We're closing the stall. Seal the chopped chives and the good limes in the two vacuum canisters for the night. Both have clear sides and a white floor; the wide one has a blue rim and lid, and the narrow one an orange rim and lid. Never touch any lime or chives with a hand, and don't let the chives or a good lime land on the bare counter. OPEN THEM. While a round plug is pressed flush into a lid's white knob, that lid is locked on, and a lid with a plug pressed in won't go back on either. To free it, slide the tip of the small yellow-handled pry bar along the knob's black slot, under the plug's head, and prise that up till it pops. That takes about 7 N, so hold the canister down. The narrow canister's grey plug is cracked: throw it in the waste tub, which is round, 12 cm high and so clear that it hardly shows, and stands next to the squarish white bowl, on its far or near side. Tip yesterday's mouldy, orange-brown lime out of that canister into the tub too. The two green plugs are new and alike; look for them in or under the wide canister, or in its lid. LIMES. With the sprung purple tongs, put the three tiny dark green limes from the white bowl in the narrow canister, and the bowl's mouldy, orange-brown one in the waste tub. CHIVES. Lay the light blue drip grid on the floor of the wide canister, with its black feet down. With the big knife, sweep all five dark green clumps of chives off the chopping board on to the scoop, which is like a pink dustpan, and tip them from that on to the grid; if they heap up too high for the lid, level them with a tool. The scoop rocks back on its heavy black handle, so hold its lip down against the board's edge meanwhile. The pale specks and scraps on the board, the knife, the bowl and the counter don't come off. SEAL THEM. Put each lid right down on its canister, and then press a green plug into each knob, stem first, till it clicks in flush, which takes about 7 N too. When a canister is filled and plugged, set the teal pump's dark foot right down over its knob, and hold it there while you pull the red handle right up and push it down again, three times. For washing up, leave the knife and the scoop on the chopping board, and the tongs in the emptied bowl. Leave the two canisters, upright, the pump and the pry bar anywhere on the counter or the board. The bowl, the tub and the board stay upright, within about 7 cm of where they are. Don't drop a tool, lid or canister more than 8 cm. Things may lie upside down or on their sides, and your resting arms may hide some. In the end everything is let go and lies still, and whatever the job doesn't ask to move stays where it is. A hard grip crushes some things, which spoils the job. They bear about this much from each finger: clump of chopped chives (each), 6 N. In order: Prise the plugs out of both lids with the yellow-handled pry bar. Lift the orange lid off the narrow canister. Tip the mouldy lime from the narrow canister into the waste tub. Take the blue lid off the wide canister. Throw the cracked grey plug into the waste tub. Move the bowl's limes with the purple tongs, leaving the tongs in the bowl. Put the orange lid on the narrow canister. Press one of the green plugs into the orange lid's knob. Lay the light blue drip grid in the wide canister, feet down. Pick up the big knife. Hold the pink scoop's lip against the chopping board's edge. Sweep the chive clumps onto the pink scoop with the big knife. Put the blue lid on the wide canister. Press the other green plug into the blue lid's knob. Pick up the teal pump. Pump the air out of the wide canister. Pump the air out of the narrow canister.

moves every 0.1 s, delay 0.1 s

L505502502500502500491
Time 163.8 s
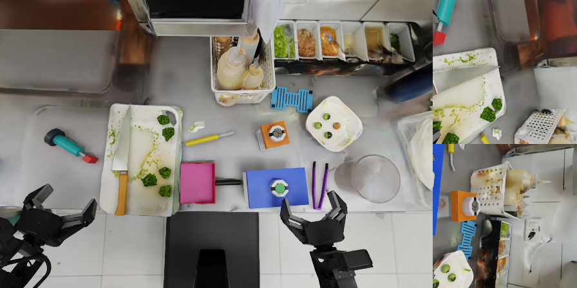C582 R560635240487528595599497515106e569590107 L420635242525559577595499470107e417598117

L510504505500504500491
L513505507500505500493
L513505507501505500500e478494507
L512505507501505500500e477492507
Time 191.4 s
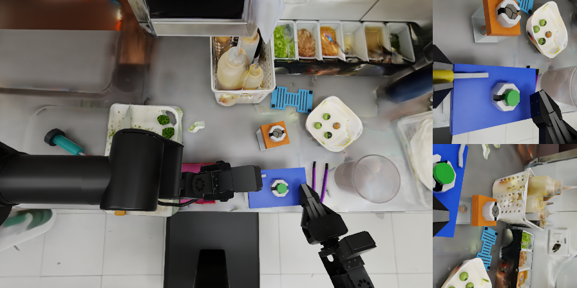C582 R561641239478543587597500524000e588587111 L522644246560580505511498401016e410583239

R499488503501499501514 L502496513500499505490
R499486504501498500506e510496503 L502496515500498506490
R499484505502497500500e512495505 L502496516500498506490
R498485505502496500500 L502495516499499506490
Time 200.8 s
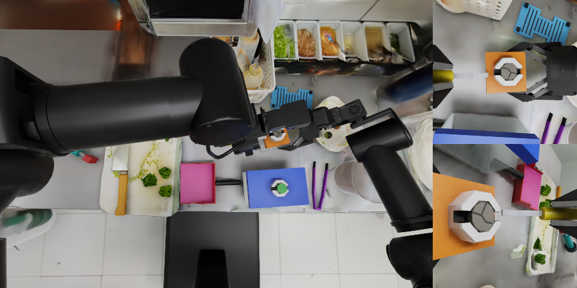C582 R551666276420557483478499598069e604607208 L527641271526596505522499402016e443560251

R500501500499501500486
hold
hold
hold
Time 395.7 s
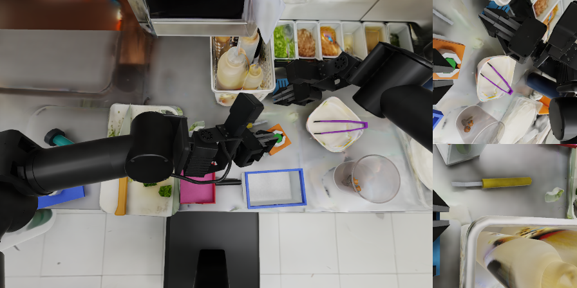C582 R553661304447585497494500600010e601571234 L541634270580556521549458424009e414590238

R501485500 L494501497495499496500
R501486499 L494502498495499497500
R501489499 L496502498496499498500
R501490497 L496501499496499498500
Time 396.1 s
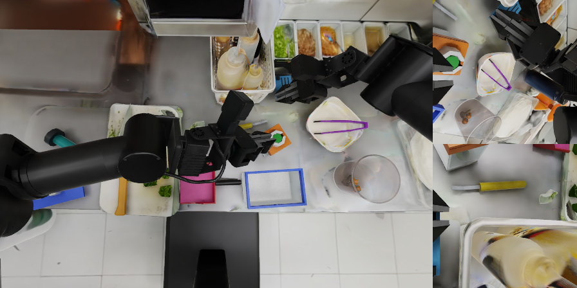C582 R553655304447585497494500600010e604567233 L539633269583553518547451427011e412591236

R501489494e510497493 L495500497495499497500
R501488492e511496492 L494500498495499496500
R500488492 L495501498494499496500
R501488492 L495502498494499497500
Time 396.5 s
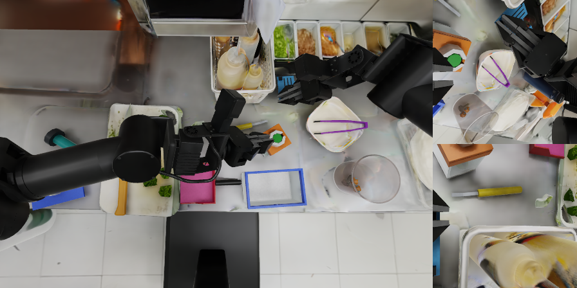C582 R554650301447585497494500600010e607565230 L537632268585550516545444431011e410592234

R502488493 L494502499495499497500
R501489492 L494501499495498497506
R501489492 L494501499495498497506
R502489491 L495501497495499497500
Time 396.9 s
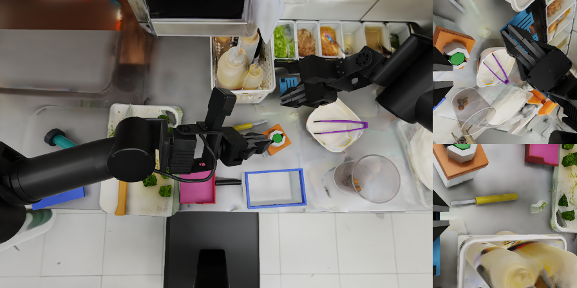C582 R554646298447585497494500600010e611562227 L536632268588546514543437435014e407593233

R502490491 L495501497495499497500
R502490491 L495501497495499497500
R502490491 L495501498495499497500
R501493494 L496501499497499498500
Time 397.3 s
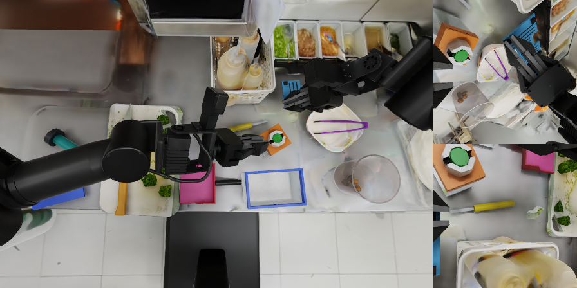C582 R554641294447585497494500600010e615559224 L534631267589543512541431440016e406593231

R501493494500499500491 L496502499497499498500
R501491492 L496501498496500498500
R502490491 L496501498496499498500
R502490490 L495501499496499498500
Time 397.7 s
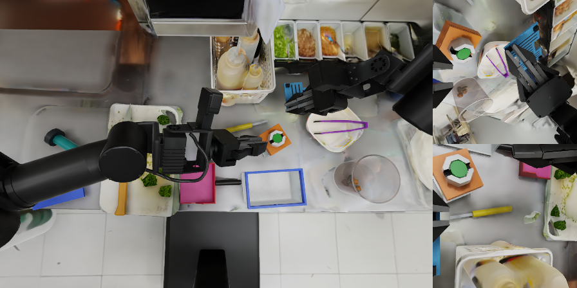C582 R554638290447585496494500600010e617558221 L533631266591541510539427443016e404594230

R502490490 L496502498496499497500
R502490490 L496502498496499497500
R501490490 L495502498496499498500
R501491492 L495502499497499498500
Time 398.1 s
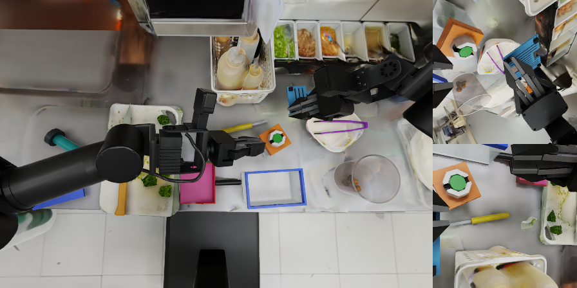C582 R555634286447585496494500600010e620556217 L532630265592537509536423447016e403594228

R501491491 L496501499496499498506
R501491490 L496501497495499497506
R500491490 L495501498495500497500
R500491490e506503490 L494502498495499497500
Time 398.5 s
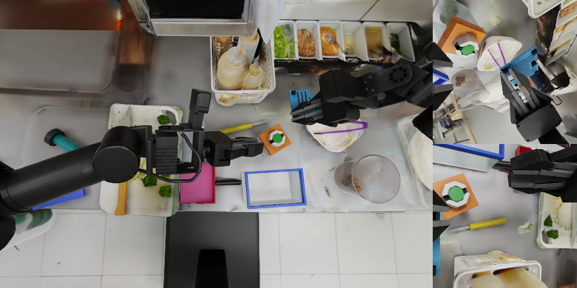C582 R555630282447585496494500600010e622555213 L530630265594534508533419452021e402595227

R500491489e506503490 L494501499495499497500
R500491489 L495501498495499497500
R500493491 L496502499496499498500
R499493491500500499491 L494502498495499497500
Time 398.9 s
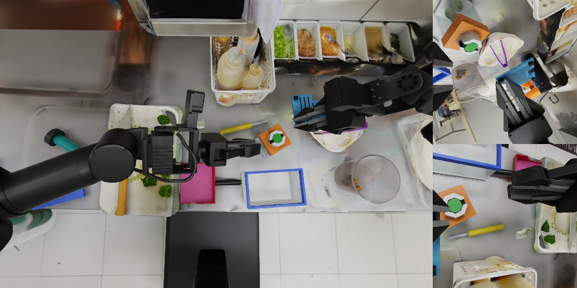C582 R555627277447585496493501600010e625555209 L529629264595530507530415457021e400595226

R498493489 L493501497493499495500
R497492488 L491501498492498495500
R497492488 L491501497492498496500
R498495493 L494502498495499498500
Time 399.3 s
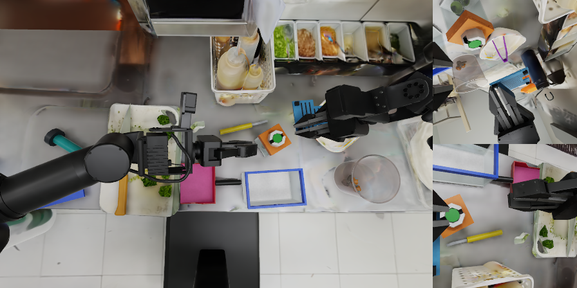C582 R554624273448585496493501600010e626554205 L526628263597524506524409466021e398596224

R496498494 L495502497495500497507
R493499491 L494500497493499495507
R492499488 L491501497492498495500
R492499488 L491501497492498495500
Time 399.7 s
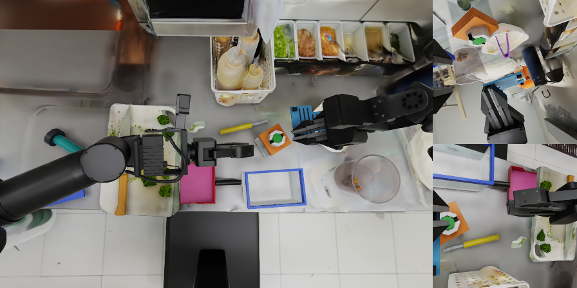C582 R552623269448585496493501600010e627554204 L524627262598518505519405474027e397596222

R495499493 L494502498495499497500
R493499495 L496503498496500498500
R491500494 L496501498496499497500
R489500491 L494502498495499497500
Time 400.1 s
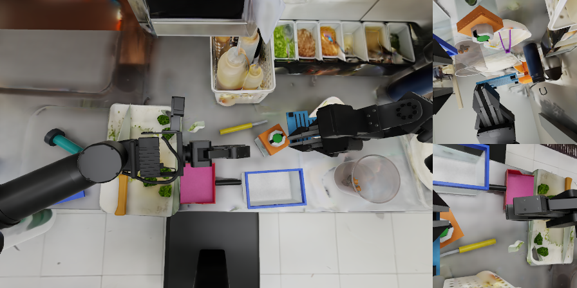C582 R549623265448585496494501600010e627554203 L522627262599513505514403481027e395596220

R489499491 L494501498495499497500
R488499491 L495501498495499497500
R488500491 L495501498495499497500
R491500493 L496503498496499498500
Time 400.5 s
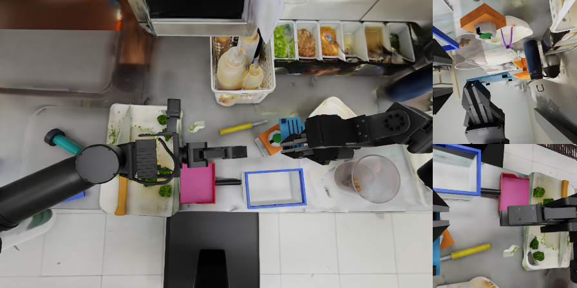C582 R544623262448585496494501600010e627554203 L521626261599509505509401487027e394597218

R491499494 L495502499496499498506
R489499494 L495501498495499497506
R487500493e498504506 L495502498495499497500
R488500492e497505506 L495502498495500498500
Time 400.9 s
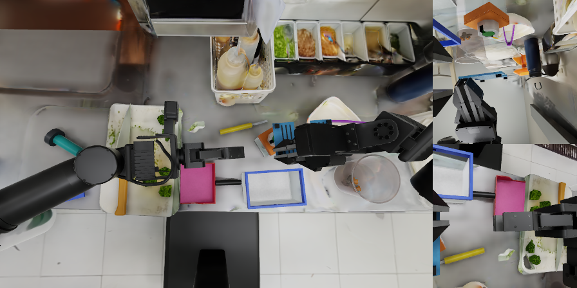C582 R540623259448585496494501600010e627554204 L519625260600505506505400492032e394597217

R487501491 L495502498496500498500
R488501492 L495501499496499498500
R490501493 L496502499496499498500
R492501494 L496502498497500498500
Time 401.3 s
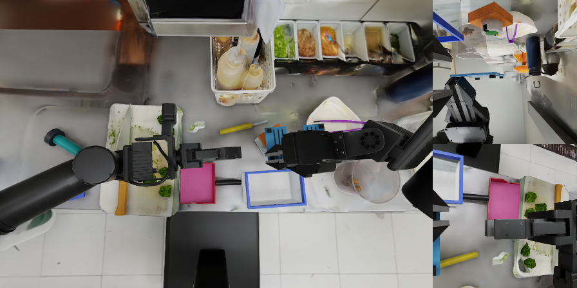C582 R535623256448585496494501600010e626554206 L518625260600502506502400498033e393597216

R492501495 L497502499
R492501495 L498503500
R493501495 L499502500
R494500495499499499491 L499502499
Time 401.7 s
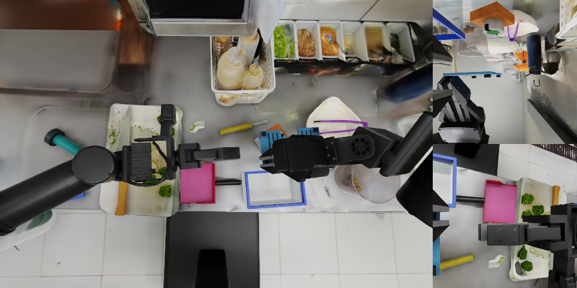C582 R532623254448585496494501600010e625554208 L517625260600500506500400499033e393597216

R494500496 L499502499
R494500498 L499502499
R495500498
R496500497
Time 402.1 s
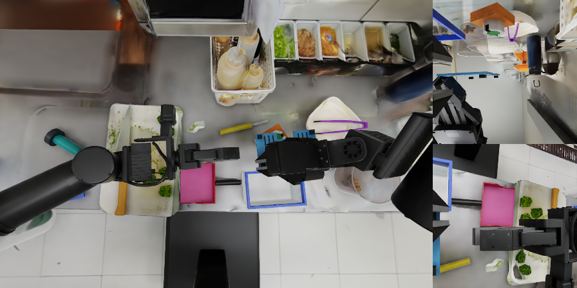C582 R530623252448586495493502600010e624553210 L517625260600501506501400500033e393597216

R496500497
R496501498
R496501498
R496501497
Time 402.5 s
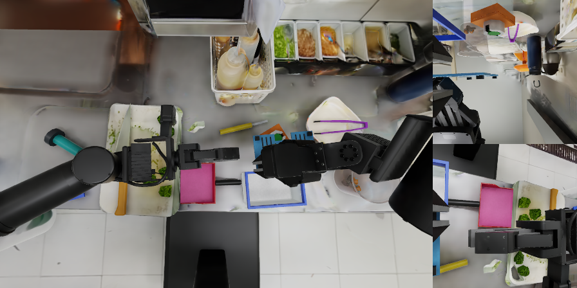C582 R528623252448586495493501600010e623553211 L517625260600501506501400500033e393597216

R495501497
R495501497
R496500497
R496500497
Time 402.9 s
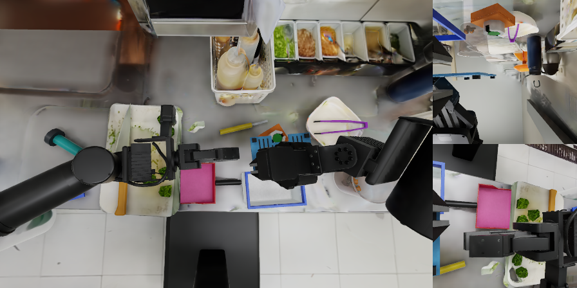C582 R527623250448586495493502600010e623553212 L517625260600501506501400500033e393597216

R497501498
R498501499
hold
hold
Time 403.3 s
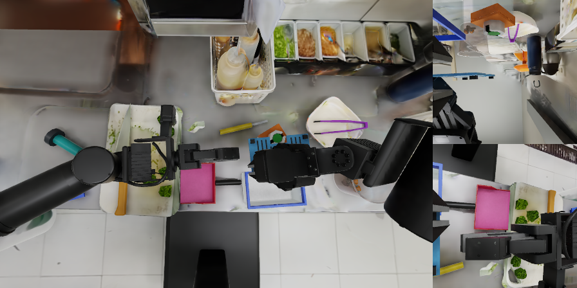C582 R526623250449586495493502600010e622553212 L517625260600501506501400500033e393598216

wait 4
L505501501500499500495
L510502502500499499495
L512501500500500499495
L510502500500500499495
L506501501500500500495
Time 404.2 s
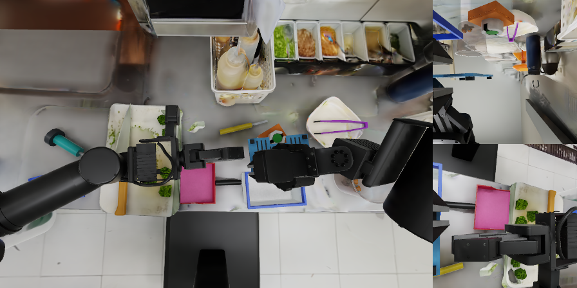C582 R526623250449586495493502600010e622553213 L520626260600500507500400500028e395599217

L506501501500500500495
L507500501500500500495
L508499501500500500495
L507499501500500500495
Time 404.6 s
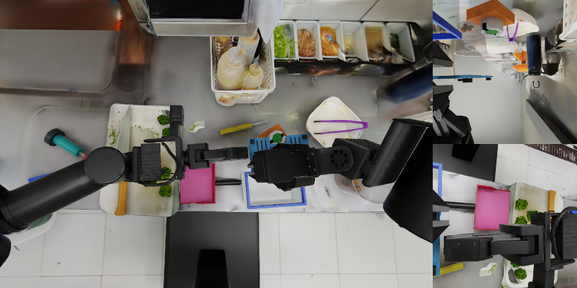C582 R526623250449586495493502600010e622553213 L522626260600500507500400501021e396600217

L507500501
L506500502
L505499502
L505499502
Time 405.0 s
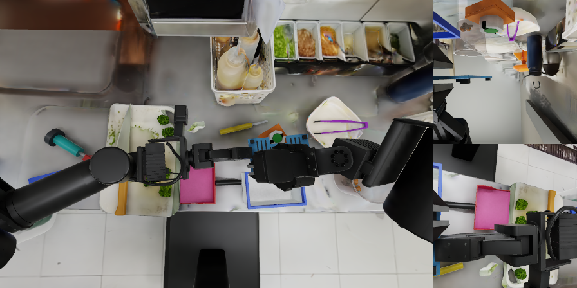C582 R526623250449586495493502600010e622553213 L525626260600500507500400501018e398601218

L505499501
L505499501
L505499501
L506499502
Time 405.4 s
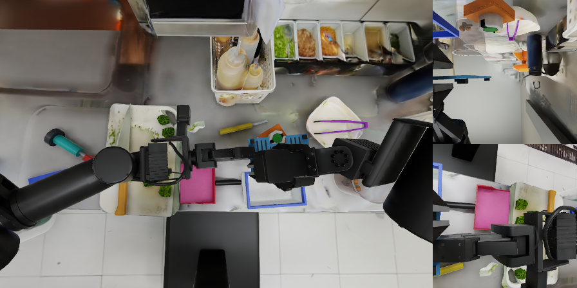C582 R526623250449586495493502600010e622553213 L526626260600500507500400501018e399602219

L506499502
L505499502
L505499501
L504499501
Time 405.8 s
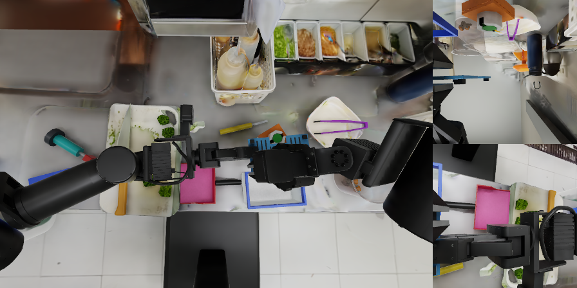C582 R526623250449586495493502600010e622553213 L528626260600500507500400501018e400602219

L503499501500500499495
L501499501500500500495
L501499501501500500495
L501499500501500500495
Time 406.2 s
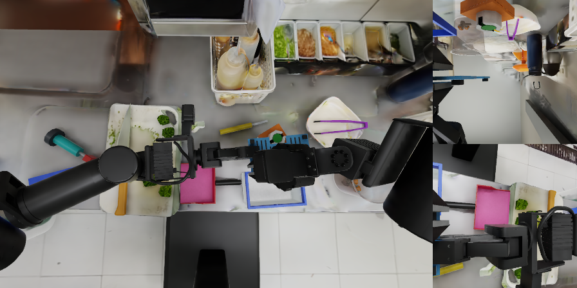C582 R526623250449586495493502600010e622553213 L529626261600500507500400501014e401603220

L500499501500500500495
L500499500500500500495
L500499500501500500495
L500500500501500500495
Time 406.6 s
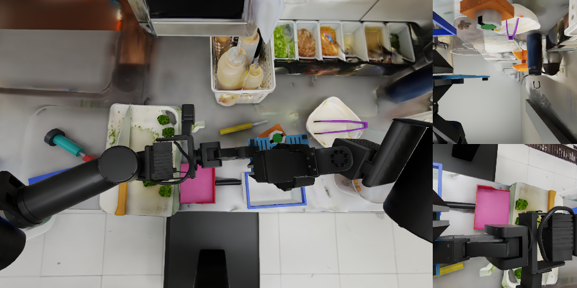C582 R526623250449586495493502600010e622553213 L529626261600500507500400501006e401603220

L500500500500500500495
hold
hold
L500501500500500500509
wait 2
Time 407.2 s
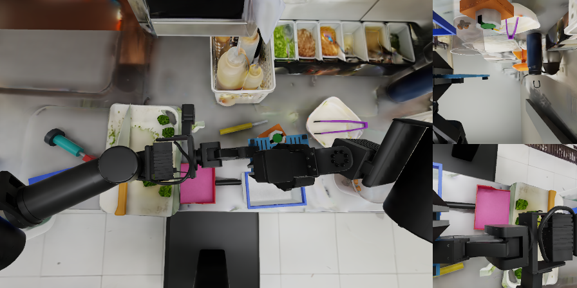C582 R526623250449586495493502600009e622553213 L529626261600500507500400500004e401603220

hold
R500500500500500500514
R500500500500500500509
R500500500500500500507
hold
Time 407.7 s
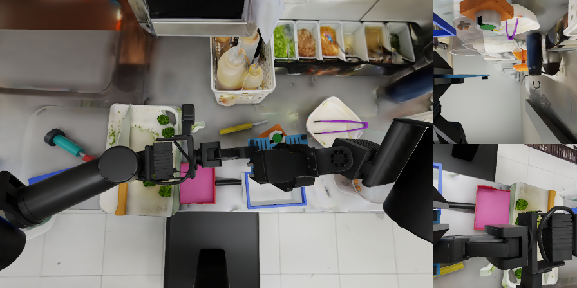C582 R526623250449586495493502600018e622553213 L529626261600500507500400500004e401603220

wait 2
R500494500
R500488500
R500484501
R501488501
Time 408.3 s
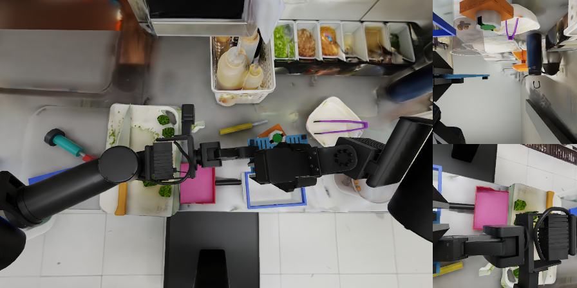C582 R526620250449586495493502600018e622552212 L529626261600500507500400500004e401603220

R501489501
R501487500
R501485501
R501484502
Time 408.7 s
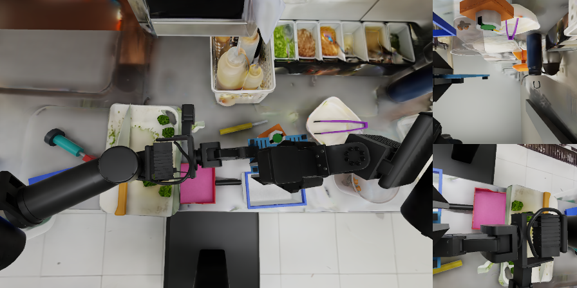C582 R526615250449586495493502600018e623550212 L529626261600500507500400500004e401603220

R501484502
R502485502501500501500
R502489502e502501496
R505495505500500502524 L500499500505500500500
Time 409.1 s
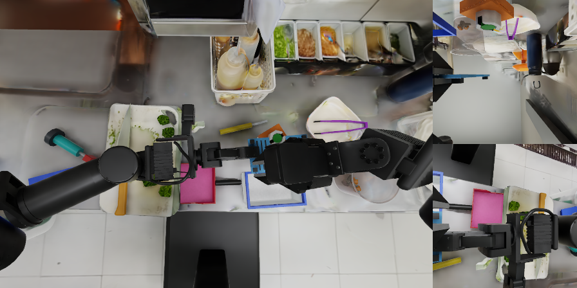C582 R526609250448585495493501600018e623549210 L529626261600500507500400500004e401603220

R508499507500500503524 L500499500510500501500
R511500509500501504515 L500500501511499501500
R512501509499501504500 L499500501512499501500
R512501510499501504500 L499501500512500502500
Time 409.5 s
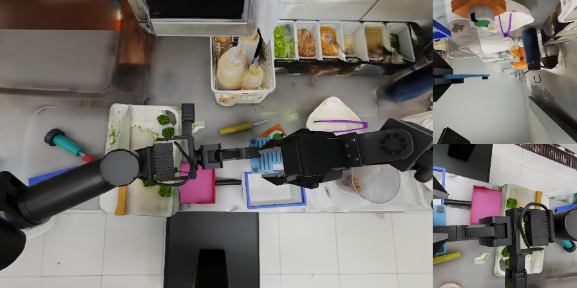C582 R529608253444583495492500600040e625551207 L529626261600499507500401486004e401603220

R511501509499501503500 L499501500510500502500
R510501507499501503500 L499501501509500501500
R508502506499500503526 L499501501508500501500
R508503506499500502526 L499501501507500501500
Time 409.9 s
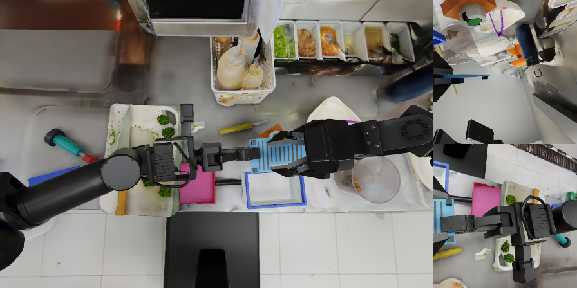C582 R533608257440580495492500600045e627552203 L529626261600500507502404472004e400603219

R508502506500501502516 L499500501507500501500
R507502505 L499500501507499501500
R507502504499500502500 L499500501506499501500
R506502504 L499501500504500501500
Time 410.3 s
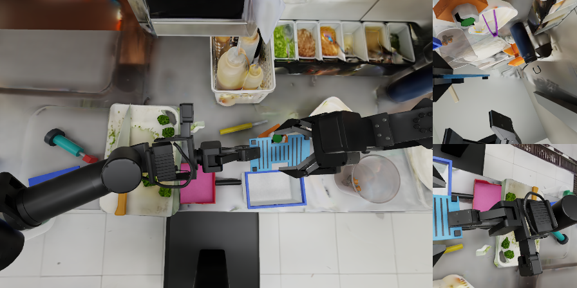C582 R536608259438578495492500600065e628554201 L529626261600500508503407463004e400602219

R506503505499501502500 L499502500504500500500
R505502503 L499502500504500500500
R505502503 L499502500503500501500
R504501503500500501500 L499502500503500501500
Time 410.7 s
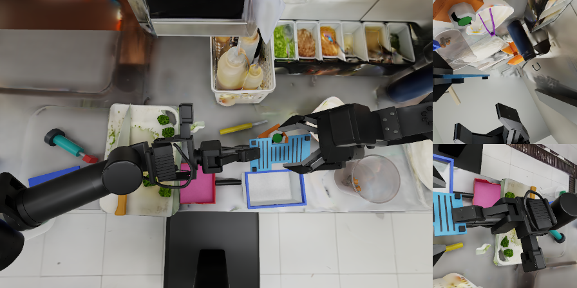C582 R538608261436577495493500600065e628554200 L529626261600499507502410457004e400602219

R504502502 L499501501504500501500
R504502502500500501500 L499501501504500501500
R504502502 L499501501504500501500
R505502503499500501500 L499501501504499500500
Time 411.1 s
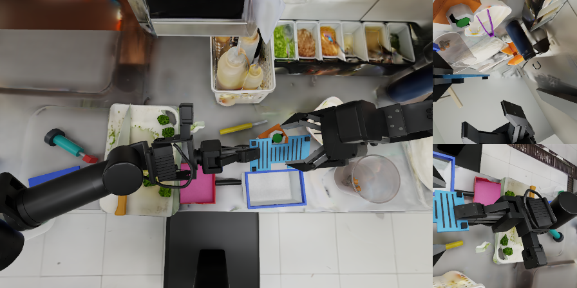C582 R539608262435576495492500600065e629555200 L529626261600500507503412453004e400603219

R504502503499500502500 L499500501503499500500
R504502503 L499502499503500501500
R505502502 L499502500503500501500
R504502502500501501500 L499501500503500501500
